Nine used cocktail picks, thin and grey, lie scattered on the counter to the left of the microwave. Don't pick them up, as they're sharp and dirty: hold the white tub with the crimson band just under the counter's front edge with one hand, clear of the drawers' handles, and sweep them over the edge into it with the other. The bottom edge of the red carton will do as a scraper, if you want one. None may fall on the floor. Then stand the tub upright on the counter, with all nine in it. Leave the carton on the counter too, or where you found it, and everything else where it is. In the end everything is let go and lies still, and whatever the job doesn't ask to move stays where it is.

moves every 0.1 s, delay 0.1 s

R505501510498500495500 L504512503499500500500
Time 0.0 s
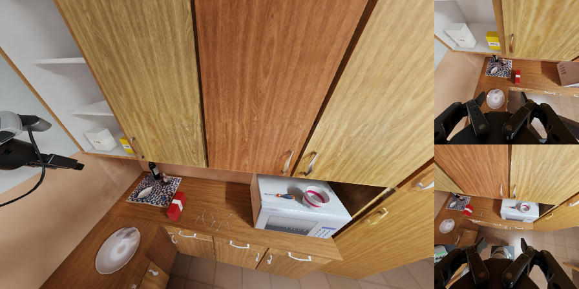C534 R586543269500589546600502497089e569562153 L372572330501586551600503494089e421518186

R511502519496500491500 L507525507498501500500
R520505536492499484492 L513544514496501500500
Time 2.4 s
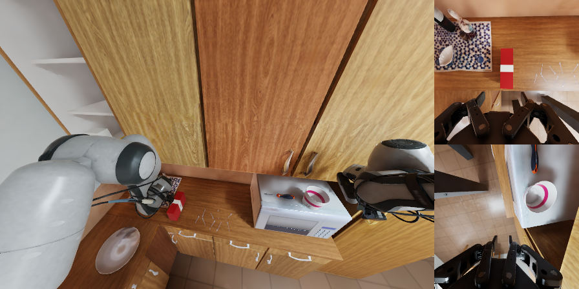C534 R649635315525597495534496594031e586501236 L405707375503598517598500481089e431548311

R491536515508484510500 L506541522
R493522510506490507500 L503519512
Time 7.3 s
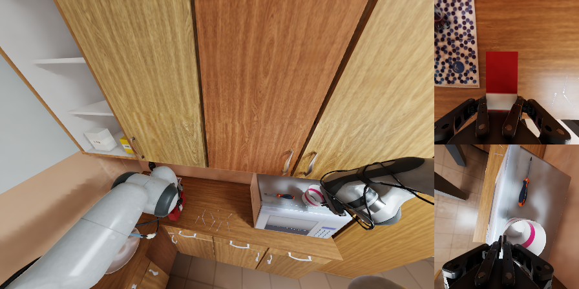C534 R642664342499594533497467594008e612515259 L410745392502600510598500481056e435592317

hold
hold
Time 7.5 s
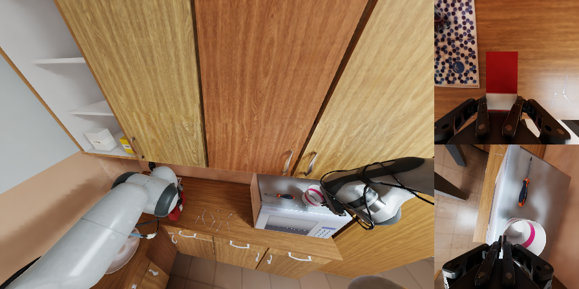C534 R642664342499594533497467594008e612515259 L410745392502600510598500481056e435592317

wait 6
R499496494 L502497499
R499492488 L504494498
R502487475498498499493 L510492494
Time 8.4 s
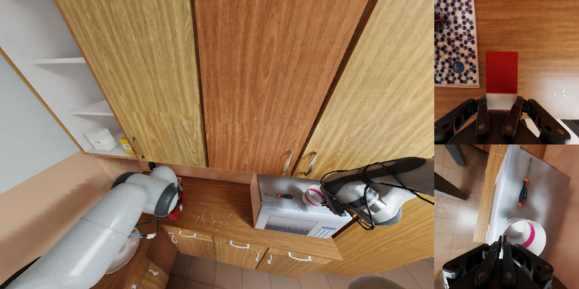C534 R642663341499594533497467594008e611514257 L410745392502600510598500481056e435591317

R504486468497496499493 L514491492
R511489463495494499493 L519494488502499502490
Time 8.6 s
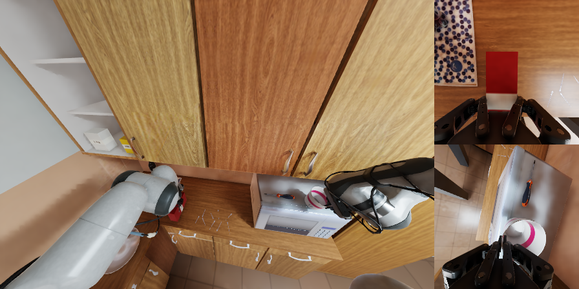C534 R643660335499595531494469595008e609512254 L413744390502600509598500481056e437589317

R518493461494492499493 L523497485502499502490
R522496460492490499493e497494479 L526499483501499502490
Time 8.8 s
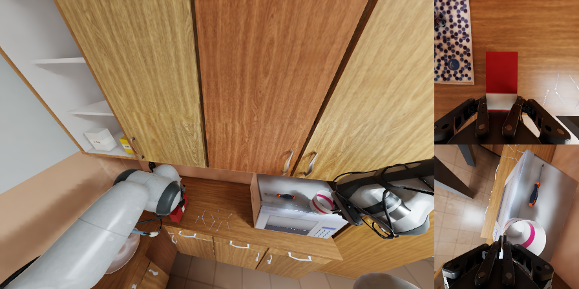C534 R646658327499596528489472596008e605509250 L417744387501600510598501482056e440587316

R523497460492490498493e499496480 L525498485501499502490
R519501462492491498493 L524497489501499502514
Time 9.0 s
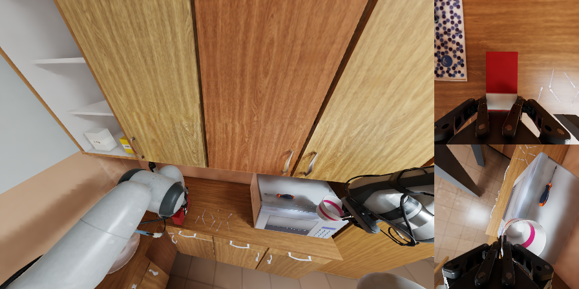C534 R651658319498598522482478596008e604508246 L423744383500600510598502482056e443586315

R513503467492490498493 L527498490501499502505
R499509474492490498493 L530497493501499501505
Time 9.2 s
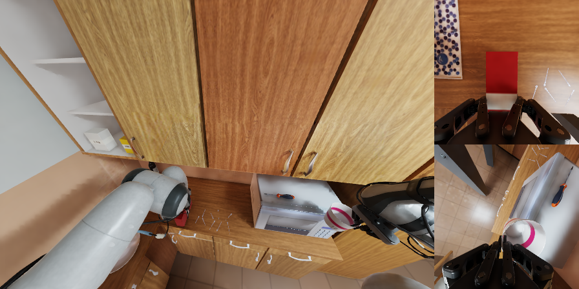C534 R654658311498599516475484595008e605507243 L428744381499599510598503483059e447586314

R492516476493492498493e507502496 L532496494e516495494
R478525483494493498493e514506500 L534498493
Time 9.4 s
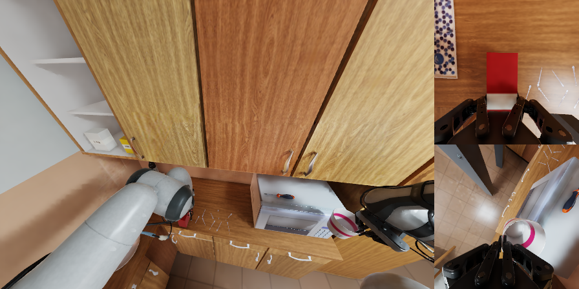C534 R654660305498599510467490594008e604507243 L435744380498599511599504483061e451585313

R473529488495493498493 L532498495
R467532492495493499493 L533498495
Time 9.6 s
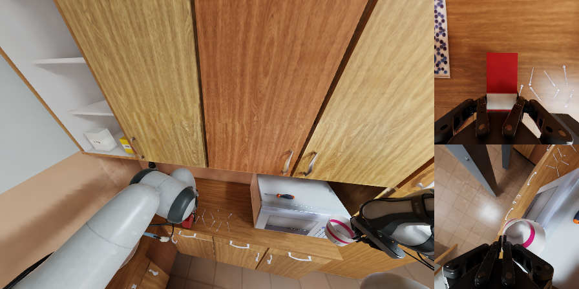C534 R649666301499600505462495592008e607509244 L442744378499599511599503483061e455585311

R467532493495494499493 L534498494
R467533493496495499493 L532498494
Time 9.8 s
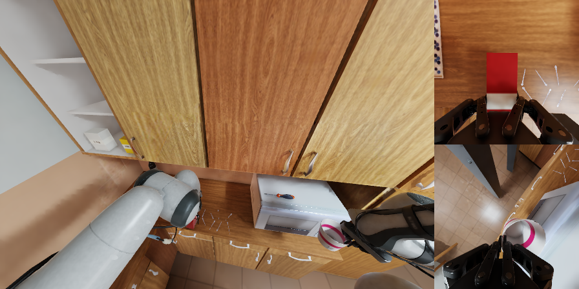C534 R641672300499600501457499590008e610511247 L449744377499599511599503483061e459585309

R467534494496496499493 L531499495
R467534495497498499493 L532499496
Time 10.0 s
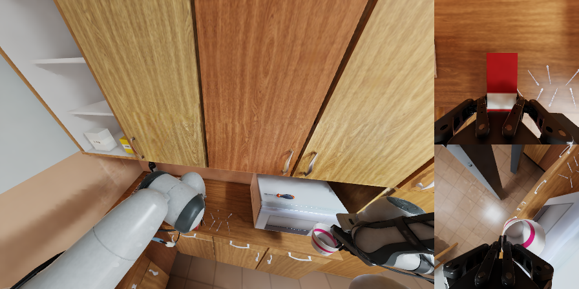C534 R634679298499600498454502589008e613514253 L456744375499599511599503483061e463585306

R468533497497499499493 L533499496
R468534497498500500493 L534499495
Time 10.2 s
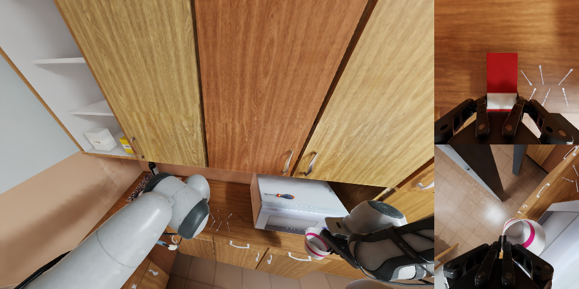C534 R626686297499600495453504588008e614518262 L463743374499599511599503483061e467585304

R468535497498500501493 L533499495
R468535499498501501493 L533499496
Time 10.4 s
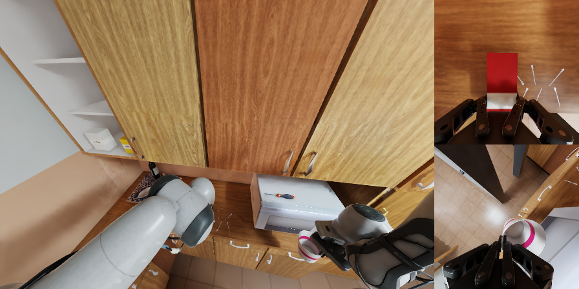C534 R619693296499600493453506588008e612524273 L471743373498599511599503483061e471586301

R468535499498502501493 L533499496
R467535501499502501493 L533499496
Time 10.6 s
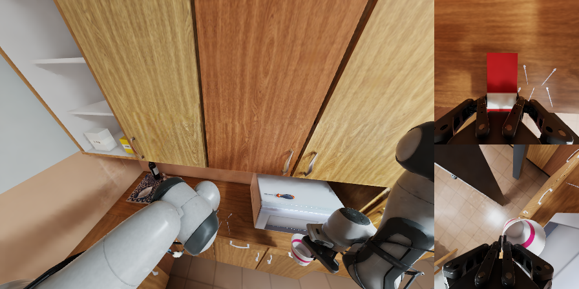C534 R612701295498600491454507588008e607532286 L478743372498599511599503483061e475587298

R467535500499503501493 L533499496e511504489
R468535500499504501493 L528499497e508503491
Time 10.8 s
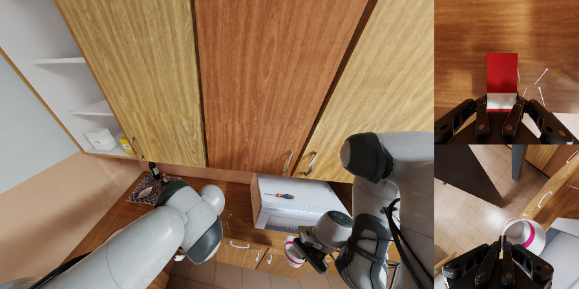C534 R604708295497599490455508589008e596541299 L485743370498599511599503483061e477588295

R469534500499504502493 L523499498
R468535501500504502493 L516500499
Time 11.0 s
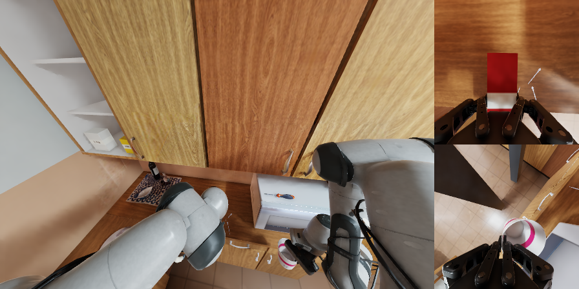C534 R597715295495599489457508590008e589550306 L490743370498599511599504483061e479588293

R467536501500504502493 L514500499
R466536500499504501493 L502504500500500498500
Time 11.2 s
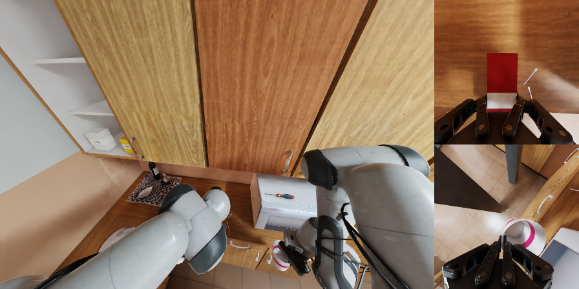C534 R590722294493599488460508591008e585558309 L494743369498599511599504483061e480589292

R467535501499504501493 L492508502499500496500
R468535502499504502493 L491507502499500496470
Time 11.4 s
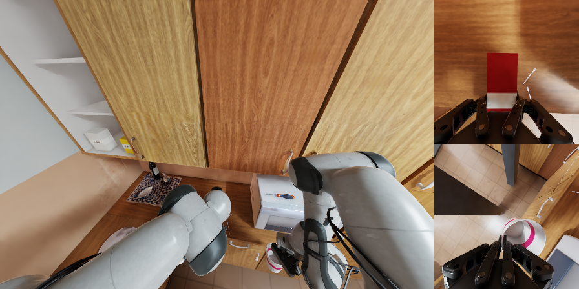C534 R583730294492599487462509592008e580566312 L493744369499599511599503484061e480589292

R467536500500504502493e491535505 L498503501500500498470
R471532500500503501493 L499496500501501501471
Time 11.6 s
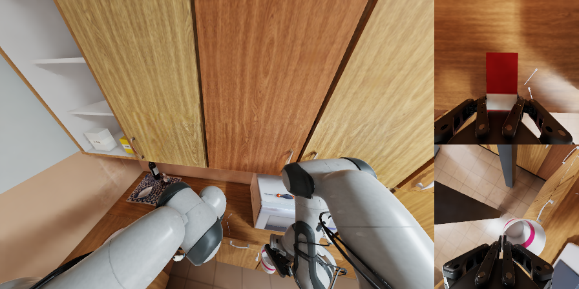C534 R576737294490599487465509593008e577573313 L492745370502600509599499484059e477589295

R476526500500503501493 L499492499501500501473
R484518501 L511487498500500500474
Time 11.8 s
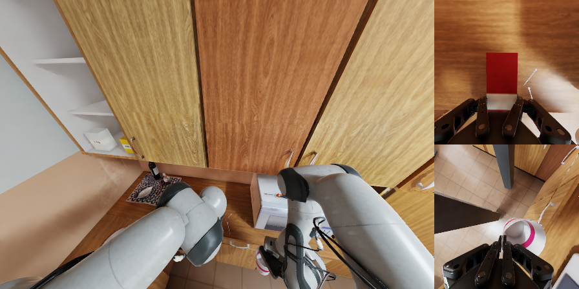C534 R570743294489598487467509594008e575579314 L492744369502600510599500483057e477589295

R489514501500501501493 L524483497500500499474
R495507500 L547488494501500499475
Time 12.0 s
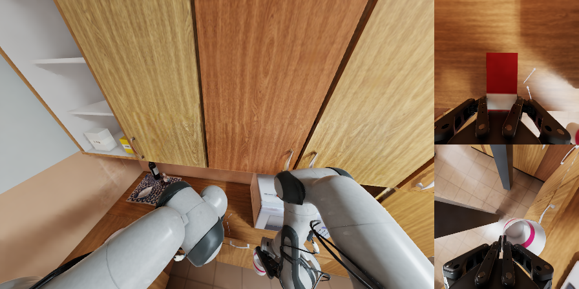C534 R567747294488598487468509594008e574582314 L495742369502600509599499483056e479587294

R498502501 L557495491
L565500491501500500490
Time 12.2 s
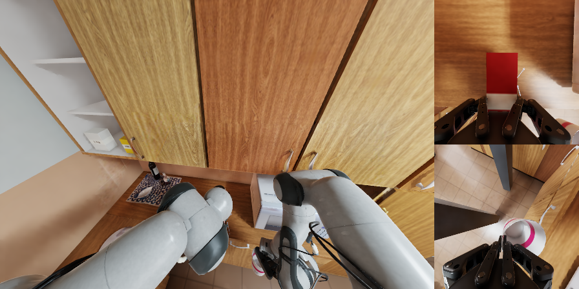C534 R566748294488598487468509594008e574584314 L506740367503600509599498483056e482587290

L564500493500500499490e510519484
L551502497e502519493
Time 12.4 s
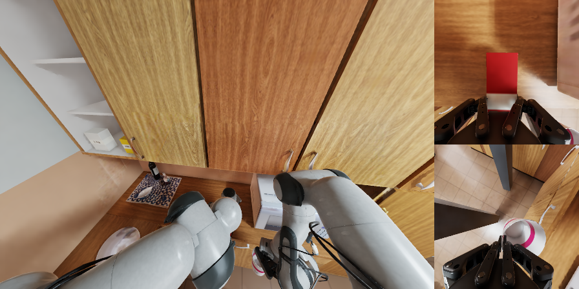C534 R566748294488598487468509594008e574584314 L520740363504599509599498483056e486591285

L539505499
Re506498500 L522508501
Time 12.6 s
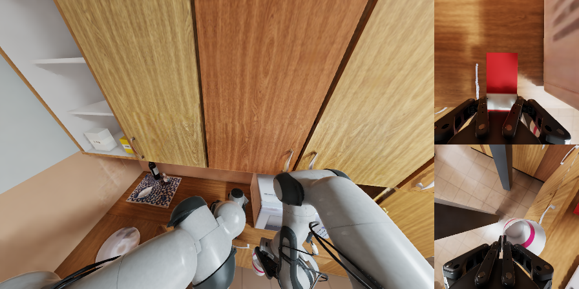C534 R566748294488598487468509594008e574583314 L530741362504600509599497483056e486595283

Re507498500 L513506501
L503501503
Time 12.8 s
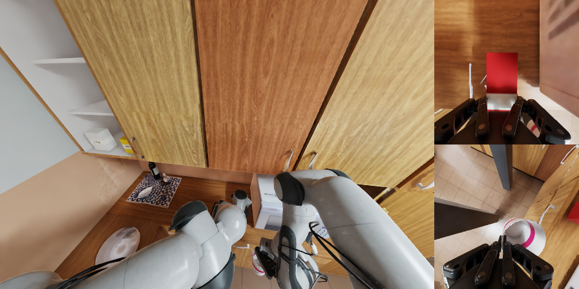C534 R566748294488598487468509594008e574583314 L534743361504600509599497483056e486599282

L501498504
L501498503
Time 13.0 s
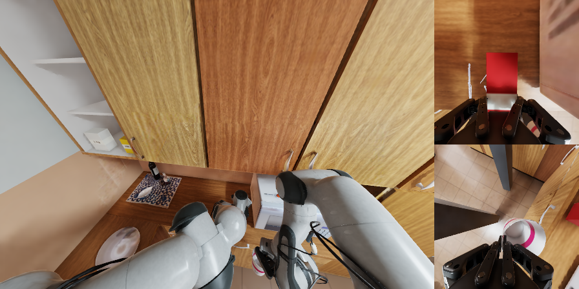C534 R566748294488598487468509594008e576583314 L534744362504600509599498483056e486600282

L502498502
L501498502
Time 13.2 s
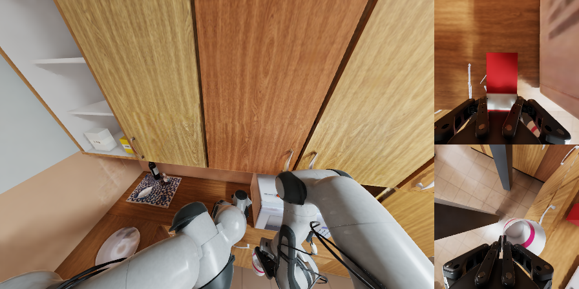C534 R566748294488598487468509594008e575583314 L534744362504600509599498483056e486600282

L501498502
L501498502
L501498501
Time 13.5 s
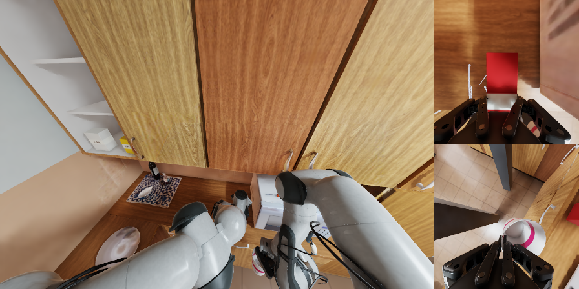C534 R566748294488598487468509594008e575583314 L534744362504599509599498483056e486600282

hold
hold
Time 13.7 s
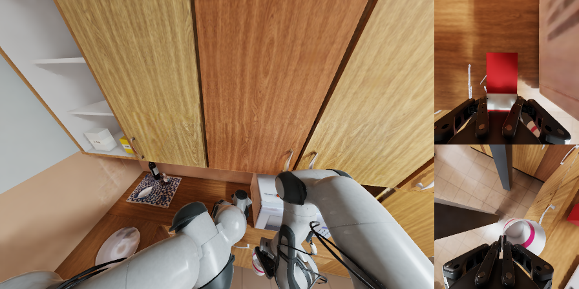C534 R566748294488598487468509594008e575583314 L535743362504599509599497483056e486600282

hold
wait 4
L499500500500500499514
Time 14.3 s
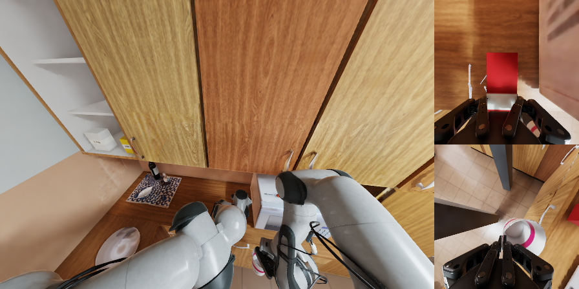C534 R566748294488598487468509594008e575583314 L534743362504599510599498483056e486600282

L498500501500500499505
L492500502500500499505
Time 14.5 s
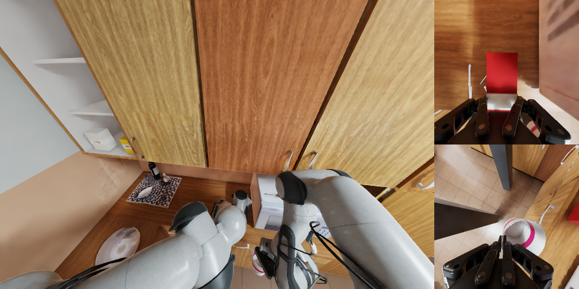C534 R566748294488598487468509594008e575583314 L534743362504599510599497483059e486599282

L488500502
L478502502
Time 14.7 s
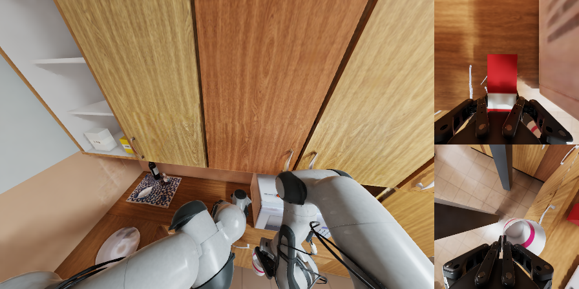C534 R566748294488598487468509594008e575583314 L533743363505599510599497483061e486598283

L472503503
L468502503
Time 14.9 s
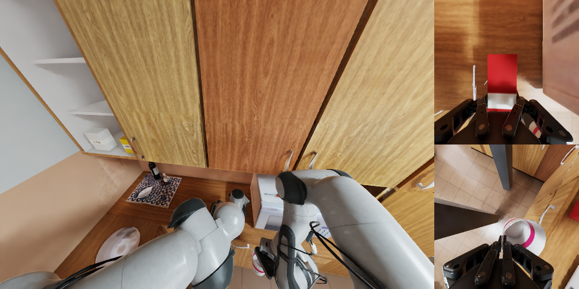C534 R566748294488598487468509594008e575583314 L529742364505599510599497483061e485596284

L468502503
L470501503e489487516
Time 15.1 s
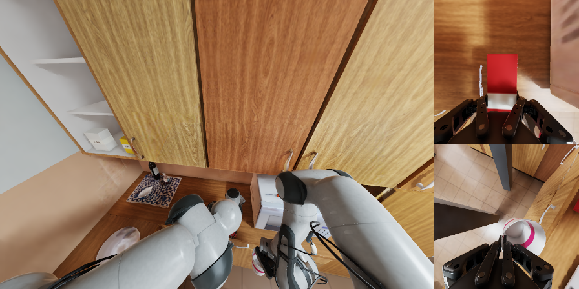C534 R566748294488598487468509594008e575583314 L522743365505599510599497483061e484594286

L470501503e488488517
Re506498500 L473501503
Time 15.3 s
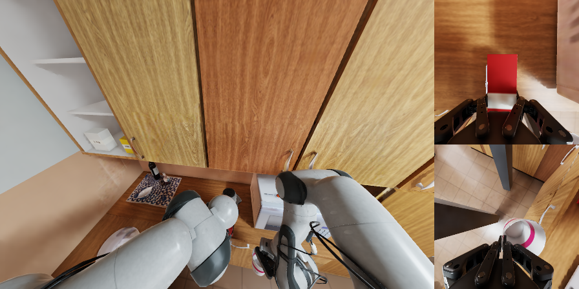C534 R566748294488598487468509594008e576583314 L516743366505599510599497483061e482591289

Re506498500 L477501503
L487501501
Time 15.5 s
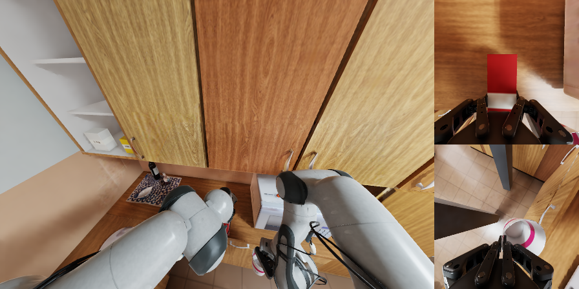C534 R566748294488598487468509594008e576583314 L511742367505599510599497483061e480589292

L489501500
L500506499500500502500
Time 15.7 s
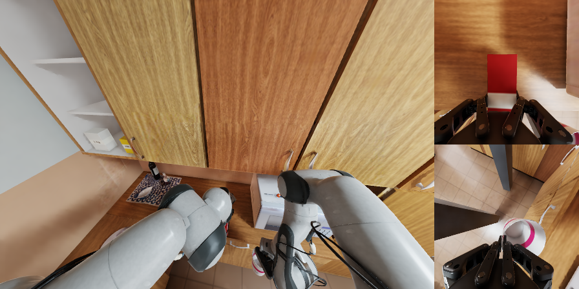C534 R566748294487598487468509594008e577583314 L509742367505599510599497483061e479589293

L510511497500500504500
L511510497500500504469
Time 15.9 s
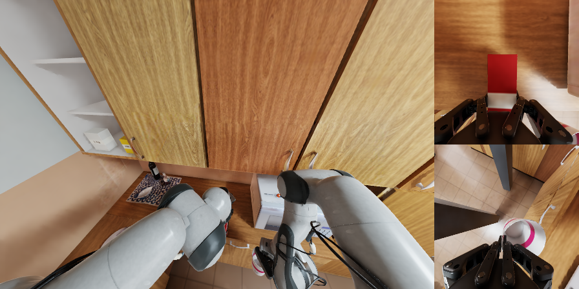C534 R566748294488598487468509594008e577583314 L509743367504599510599498483061e480589292

L503507498500500502469
L498505498499500499471
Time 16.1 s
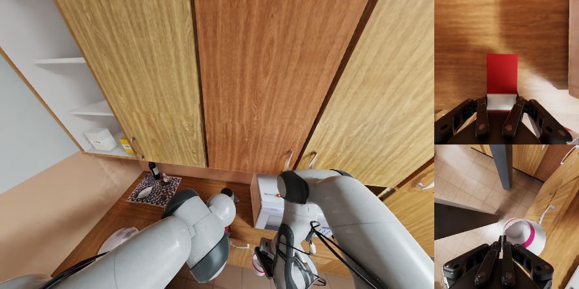C534 R566748294488598487468509594008e577583314 L511744367501599511599501483059e482592290

L497506498499500499473
L498506498500500500474
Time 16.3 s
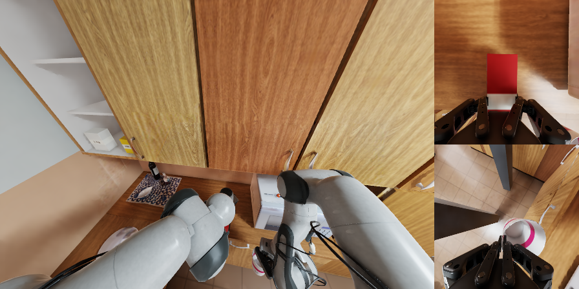C534 R566748294488598487468509594008e577583314 L511744367502599510599500483056e482592290

L498505498500500500475
L498505498500500500475
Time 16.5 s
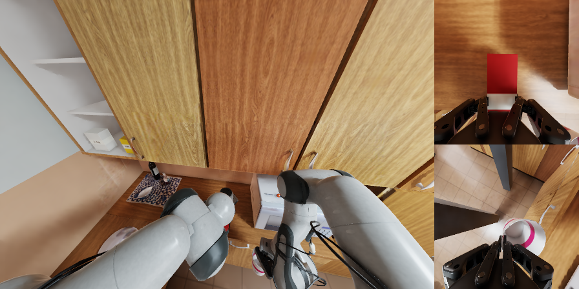C534 R566748294488598487468509594008e577583314 L511744367502599510599500483056e481591290

L498505498
L499505498
L499505498
L499505498
R493504502 L500501498
R485507503501501499493 L501497498
R474514506502501498493 L502492501500506501490
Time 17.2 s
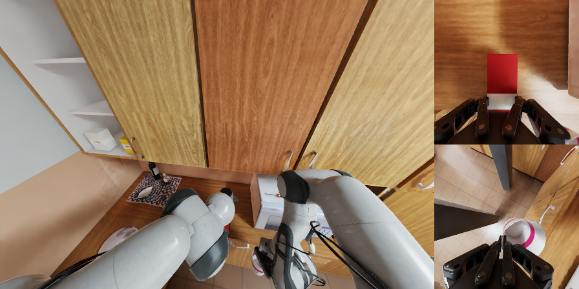C534 R564748294487598487469509595008e576583314 L511743367502599510599500483055e481591290

R466518506504500498493 L502487505501511501490
R463520508504500498493 L499490512501517501490
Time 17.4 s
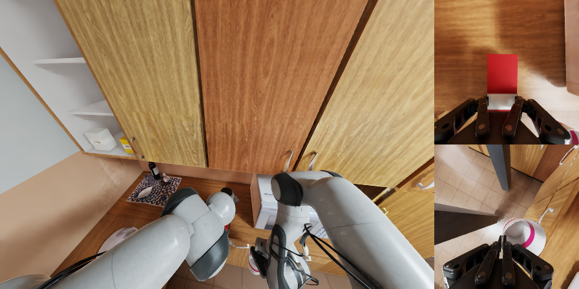C534 R558751295489599488469508595008e569586314 L512742367502599511597501477055e482590290

R466519508504501498493 L496496516502522501490
R468518509504501499493 L496501518502524501490
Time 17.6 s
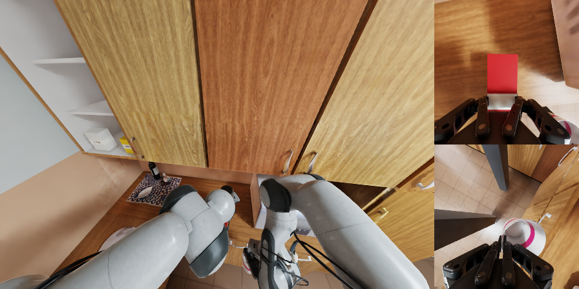C534 R550755297490599491469506595008e560589313 L511739370502599512593503463055e481588291

R467518508504500499493 L498501519502525501490
R467519507504500499493 L499501518502525501490e482506516
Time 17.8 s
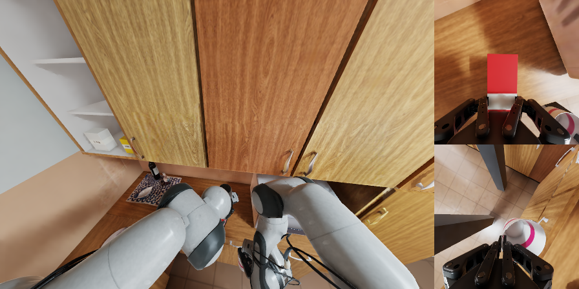C534 R543758298490599493469503595008e553592311 L511739373503599513584504446055e478589294

R465519508504501498493 L498501519502525501490e480506517
R465519508504501498493 L496502520502525501490
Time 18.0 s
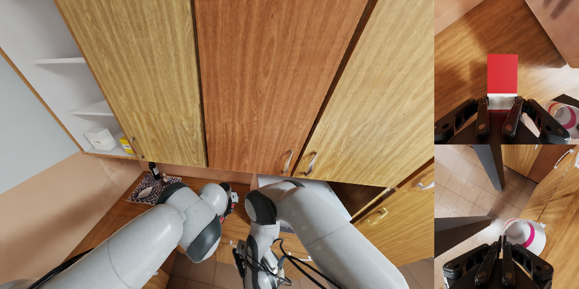C534 R536761300491600496470501595008e546596308 L510739377504599514572506431055e475590297

R466519508503500498493 L497502519502525501490
R466519508503500499493 L500502517502525501490
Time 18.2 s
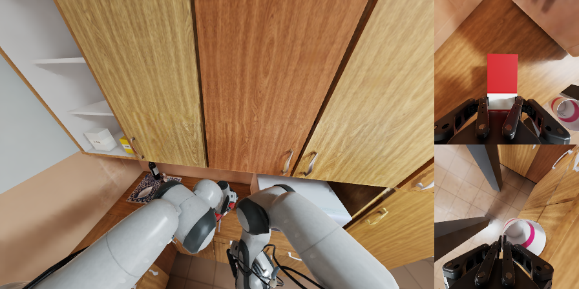C534 R528765301492600498470499595008e538598305 L509739381506599514557509418055e471591300

R467519508504501499493 L499501518502525501490
R467519508504501498493 L497501519502525501490
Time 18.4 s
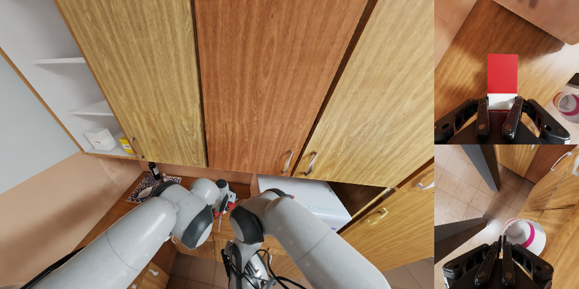C534 R521768303493600500470497595008e533601301 L509739384507599515540511409055e468592302

R466519507504500498493 L497501519502524501490
R465517510504500498493 L498502518502524501490
